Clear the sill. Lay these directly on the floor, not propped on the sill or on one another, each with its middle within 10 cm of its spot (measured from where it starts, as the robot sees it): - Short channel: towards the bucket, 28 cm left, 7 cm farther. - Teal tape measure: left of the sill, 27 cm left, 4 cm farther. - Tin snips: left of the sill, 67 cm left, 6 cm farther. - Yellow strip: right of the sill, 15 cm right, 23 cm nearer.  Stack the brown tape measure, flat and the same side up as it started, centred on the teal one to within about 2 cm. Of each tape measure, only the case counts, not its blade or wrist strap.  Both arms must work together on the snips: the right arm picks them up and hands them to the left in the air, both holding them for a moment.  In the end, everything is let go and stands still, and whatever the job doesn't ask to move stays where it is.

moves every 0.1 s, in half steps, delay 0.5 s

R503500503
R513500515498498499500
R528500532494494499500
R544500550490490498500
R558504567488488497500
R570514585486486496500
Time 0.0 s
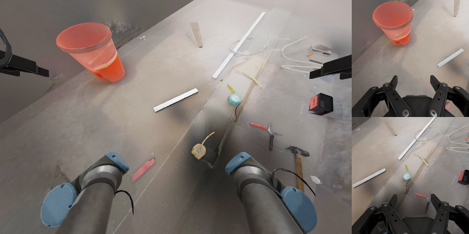C564 R609563314501589546600501498088 L384561315500588547600501498088

R577528604484484497500
R581544619482482496500
R582562632480480496500
R580582642480478496500
R573602648478478495500
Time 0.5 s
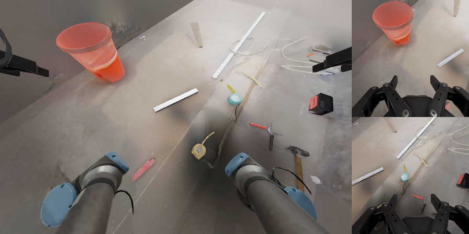C564 R618564324499591540600500503088 L384561315500588547600501498088

R566622649478478495500
R556640647479476493500
R545652642481476494500
R533658630483478495500
R521660616482480496500
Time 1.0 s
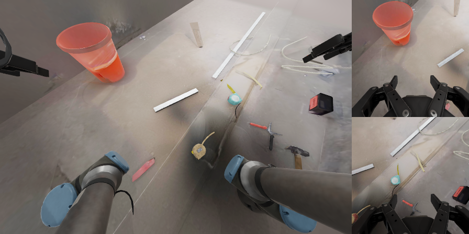C564 R636577352497596526598498519088 L384561315500588547600501498088

R511656599485480495500
R504642585486482496500
R500620565488486497500
R499590548490490498500
R498558525495494498500
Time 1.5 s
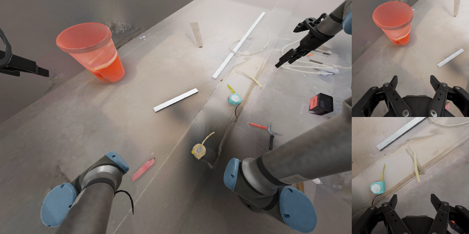C564 R646609384498599510593498536088 L384561315500588547600501498088

R500526511
R500508504
hold
hold
hold
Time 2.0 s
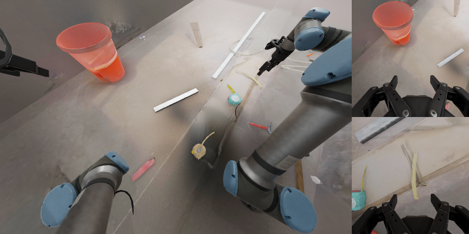C564 R647637400500600500589500546088 L384561315500588547600501498088

hold
R496504509500502500490
R493506521500502500490
R492508529500504500481
R492510529500504500490
R493514525500504500481
R491518525500504500490
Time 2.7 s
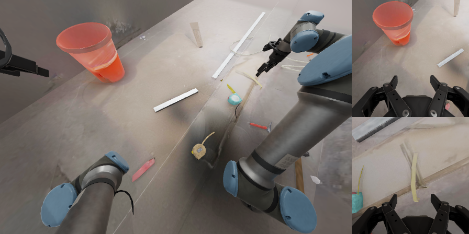C564 R647639401500600500588500547087 L384561315500588547600501498088

R495524517500504500490
R495528511
R500530504
R499534502
R500534500
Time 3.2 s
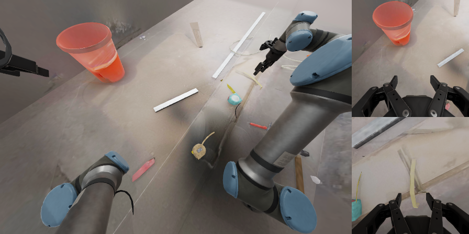C564 R646641406500600500590500545063 L384561315500588547600501498088

R498534499
R498532499
R498530499
R500522500
R500520500
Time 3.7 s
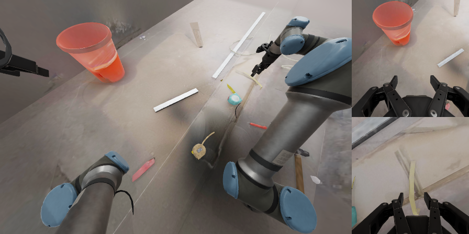C564 R645647409500600500590500543058 L384561315500588547600501498088

R500520500
R498516499
R498508499499500502460
R498502499500500500460
R501502498500500500460
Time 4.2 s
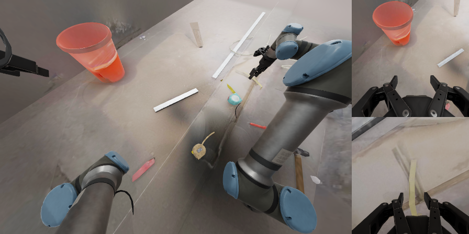C564 R645653409500600500590500543058 L384561315500588547600501498088

R503500499500500500460
R500496500500500500475
R500496500500500500475
R500500500500500500475
hold
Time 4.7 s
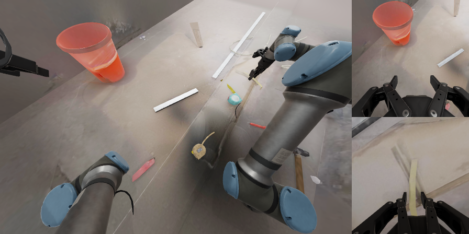C564 R645656408500600500590500543033 L384561315500588547600501498088

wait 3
R500488500
R500476500
R502466501
R502462501
R502462501
R502462501
R502472501
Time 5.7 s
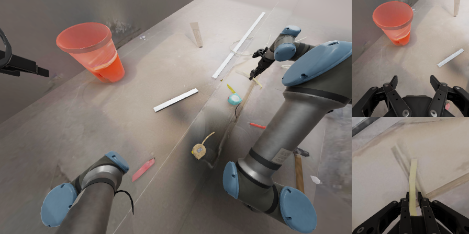C564 R645655408500600499590500543025 L384561315500588547600501498088

R502486501
R502494501
R502496501
R502496501
hold
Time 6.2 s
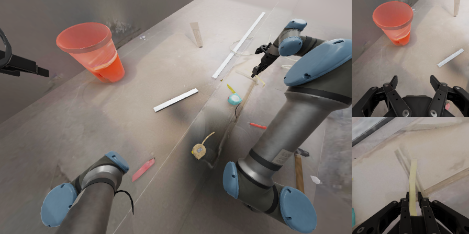C564 R645648408500600499590501543025 L384561315500588547600501498088

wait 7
R511502490
R544506458500502500490
R588514414500506500490
R621520369500510500490
R631524337500512500490
R625528315500512500490
R605530310500512500490
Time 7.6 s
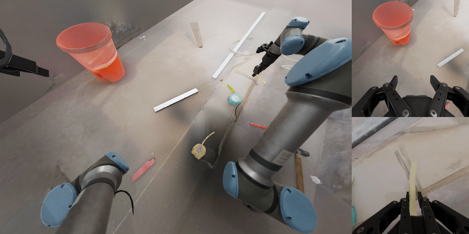C564 R646647407500600500590500543025 L384561315500588547600501498088

R582528322500510500490
R553522353500508500490
R529516404
R510508456
R503504488
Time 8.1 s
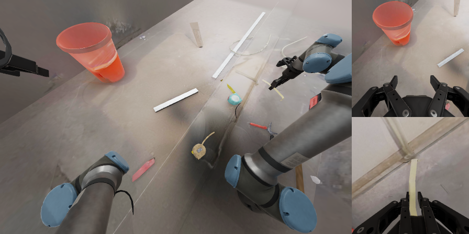C564 R672652375500600500593500536025 L384561315500588547600501498088

hold
hold
hold
hold
R498512499
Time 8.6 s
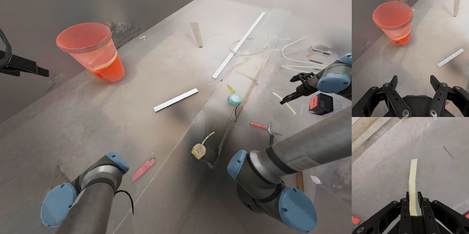C564 R682655351500600501595500532025 L384561315500588547600501498088

R498522499
R498522499
R498522499
R498522499
R498522499
R498520499
R498520499
R498516499499502502533
R498510499499502502533
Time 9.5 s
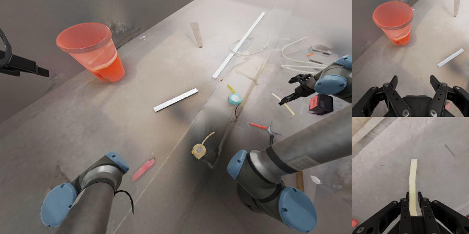C564 R682658351500600501595500532025 L384561315500588547600501498088

R498504499499500502533
R500504500500500500524
R500504500500500500512
hold
R498504499
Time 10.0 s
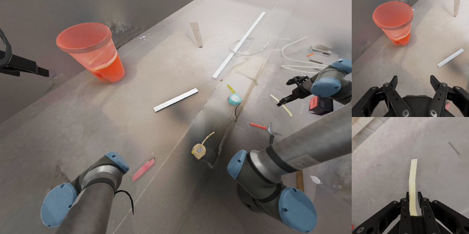C564 R682661351500600500595500531029 L384561315500588547600501498088

R498504499
hold
hold
hold
hold
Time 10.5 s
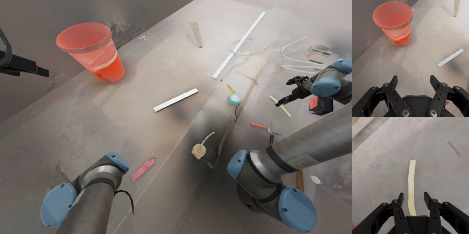C564 R682662351500600501595500531058 L384561315500588547600501498088

R500490500
R500480500
R500472500
R501468503
R501468503
R501466503
R502476501
R502486501
R502494501
R502494501
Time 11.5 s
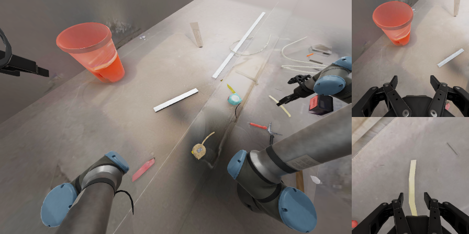C564 R682658350499600500595501531058 L384561315500588547600501498088

R502494501
R502496501
hold
hold
hold
hold
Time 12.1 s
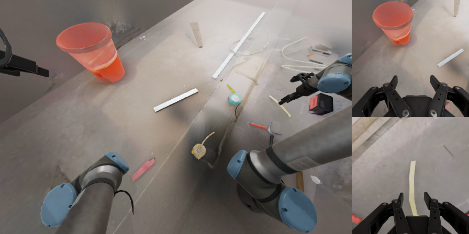C564 R682655351500600500595500531058 L384561315500588547600501498088

L502502505500502500500
L506508522496508500500
L516518548492516499500
L528530576487526499500
L548546600485532500500
L570564620481540503500
L600588636479544504500
L634610642477548507500
L670634640476550509500
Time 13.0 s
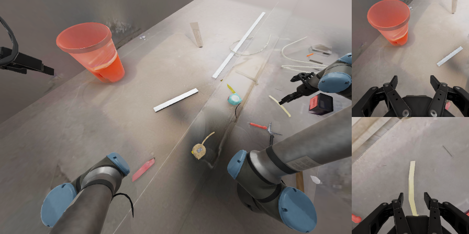C564 R682655351500600500595500531058 L386563320504590544600500492088

L704654627477554512500
L728674602479554513500
L654616557487534510500
L659622535489532510500
L677636519488534512500
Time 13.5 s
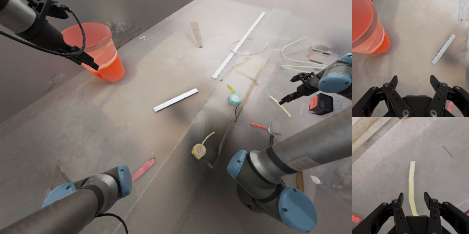C564 R682655351500600500595500531058 L407582349512596526592499460088

L661624512489532510500
L647616494492528509500
L646618481493528510500
L682650468492534514500
L633614466495526511500
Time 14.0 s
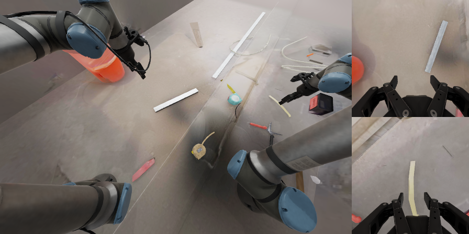C564 R682655351500600500595500531058 L448613366510599509574499432088

L581572474497516507500
L536532487499508502500
L510508498
hold
hold
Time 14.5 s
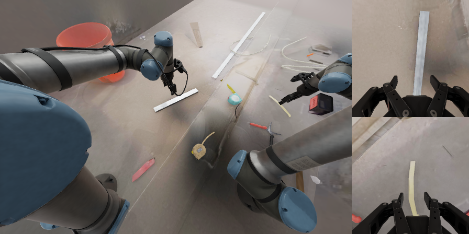C564 R682655351500600500595500531058 L485643363502600501555499416088

hold
L503510503500500500489
L508518506500500500489
L512528507500498500479
L515528506500498500490
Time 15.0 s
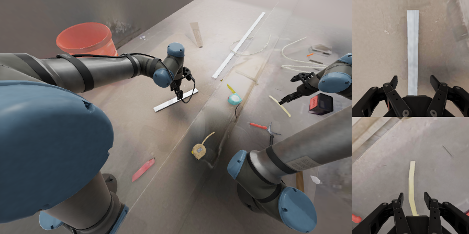C564 R682655351500600500595500531058 L492649360500600500550500413088

L511530505500500500489
L509530504
L504530502
L503532499
L501522498
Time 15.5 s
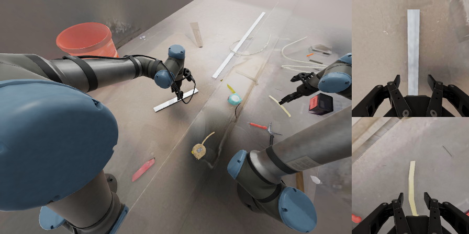C564 R682655351500600500595500531058 L493652361500600500550500414071

L500522500
L501522498
L501522498
L501518498
L500518500
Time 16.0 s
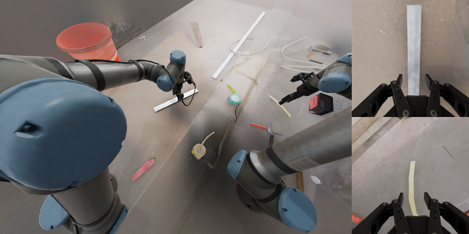C564 R682655351500600500595500531058 L495658362500600500550500414065

L501516498
L501510498500500500460
L501504498500500500460
L501502498500500500460
L501502498500500500460
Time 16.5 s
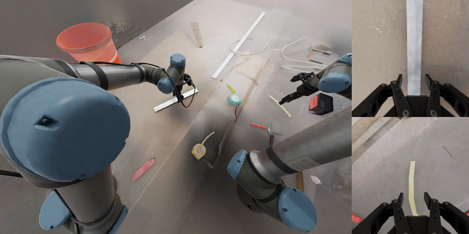C564 R682655351500600500595500531058 L495662362500600500550500413065

L501502498500500500463
L501502498500500500463
L501502498499500502463
hold
hold
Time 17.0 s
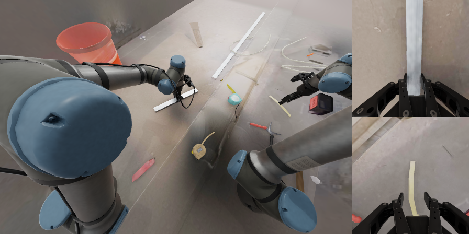C564 R682655351500600500595500531058 L495663362500600500550500413037

hold
hold
L500492500
L500482500
L500472500
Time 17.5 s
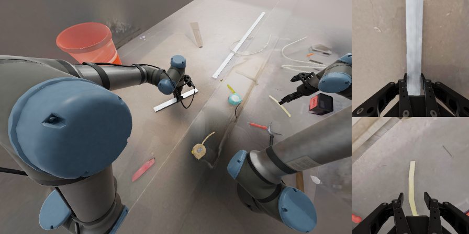C564 R682655351500600500595500531058 L495663362500600500550500413037

L501468503
L501468503
L501468503
L502476501
L500488500
L500496500
L499496502
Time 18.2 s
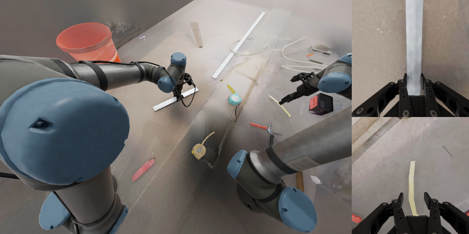C564 R682655351500600500595500531058 L495660362499600499550500413037

L501496503
L501496503
L501496503
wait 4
L469498515501496498490
L391500548501488498490
L289502582500476500490
L212506594500468500490
L297504560500478500490
L299504541500480500490
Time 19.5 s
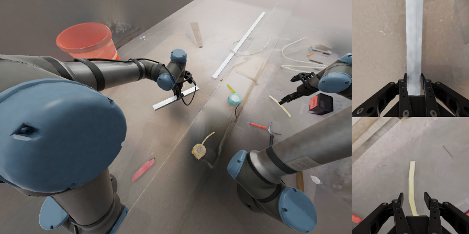C564 R682655351500600500595500531058 L494656362500600500550500414037

L311502522500482500490
L301504520500480500490
L409502504500490500490
L478502501
hold
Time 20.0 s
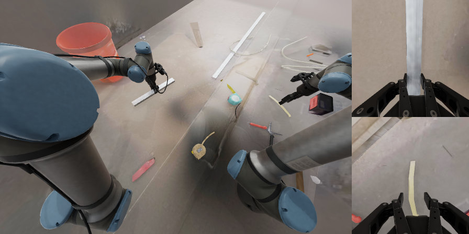C564 R682655351500600500595500531058 L451657377500600500564500423037

hold
hold
L501508498
L501514498
L501520498
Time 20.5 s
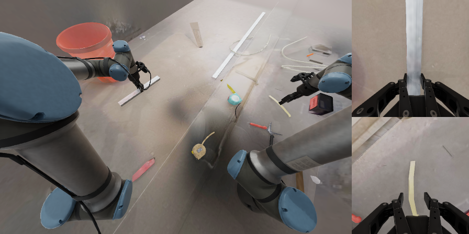C564 R682655351500600500595500531058 L425657380500600500571500430037

L501518498
L501518498
L500516500
L500516500
L501512498
L501508498500500500528
L501506498500500500528
L500504500500500500528
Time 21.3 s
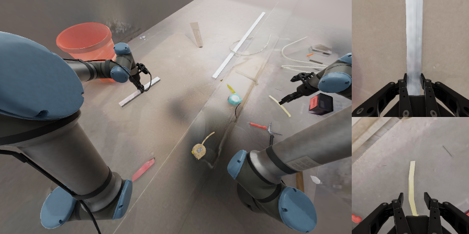C564 R682655351500600500595500531058 L425660380500600500571500430037

L501504498500500500520
L501504498500500500508
L501504498
hold
hold
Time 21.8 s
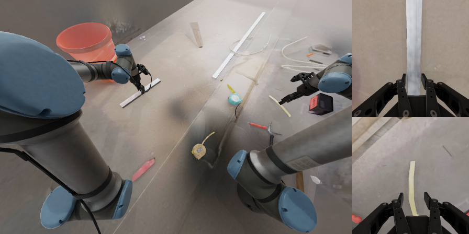C564 R682655351500600500595500531058 L425662380500600500571500430051

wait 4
L500492500
L500484500
L500476500
L499472502
L499480502
L499488502
L499494502
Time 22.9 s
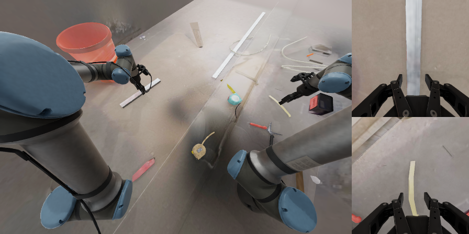C564 R682655351500600500595500531058 L425662380500600500571500430065

L499494502
L499496502
hold
hold
hold
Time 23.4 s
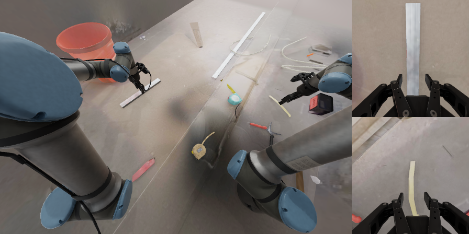C564 R682655351500600500595500531058 L425659380500600500571500430065

R498496490500502500500
R490482463500512500500
R475466422500524500500
R460454382500538500500
R442454352500546500500
R424460334500554500500
R406472326500556500500
R394488329500558500500
